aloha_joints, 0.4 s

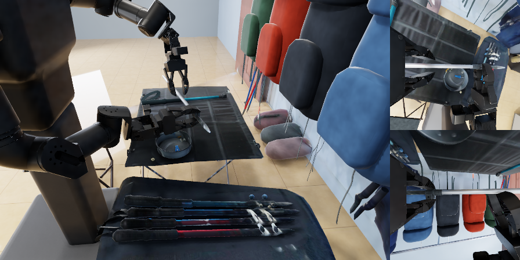R joints -12 -6 69 -82 69 48 -15, 455 101 185, 95 32 0, 0 0 100, 29. L joints -58 76 -73 -120 31 48 -43, 394 284 191, 12 -32 -94, -95 -31 -1, 37. Camera 384 -659 627, 7 83 -56, 100 -8 0
[-1.020, 1.333, -1.271, -2.094, 0.539, 0.843, -0.757, 0.39, -0.218, -0.107, 1.202, -1.440, 1.200, 0.845, -0.256, 0.31]

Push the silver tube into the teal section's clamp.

[-1.032, 1.355, -1.260, -2.110, 0.545, 0.849, -0.776, 0.40, -0.218, -0.107, 1.202, -1.440, 1.200, 0.845, -0.256, 0.00]
